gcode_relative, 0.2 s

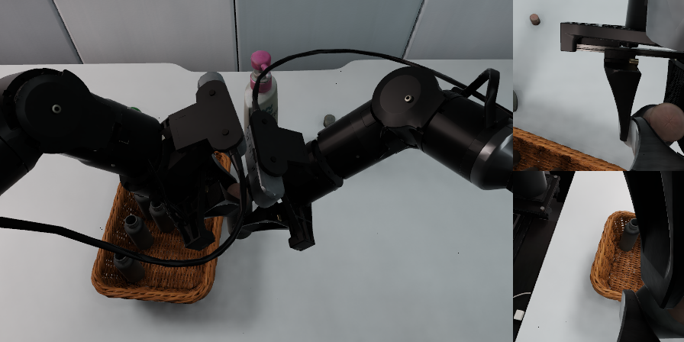R 230 25 258, -13 74 -66, 99 17 -1, 30. L 227 36 303, 16 -57 -81, -96 -29 1, 23. Camera 3 2 696, 55 1 -84, 0 -100 -1

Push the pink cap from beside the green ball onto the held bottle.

T1 G91 G1 X0.0 Y0.0 Z0.0 A0.0 B0.0 C0.0 S18.0
T2 G91 G1 X0.7 Y-1.6 Z3.9 A-0.2 B0.0 C0.1 S14.8
